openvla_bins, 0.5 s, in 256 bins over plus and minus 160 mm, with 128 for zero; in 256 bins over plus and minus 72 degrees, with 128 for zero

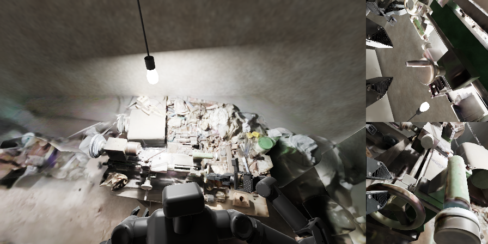R 164 343 975, -79 7 61, 61 6 79, 19. L -233 509 880, 48 -87 11, -75 -48 -46, 51. Camera 1161, -1 -62 -78

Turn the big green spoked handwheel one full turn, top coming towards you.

125 153 136 176 130 113 36 128 128 128 128 128 128 119
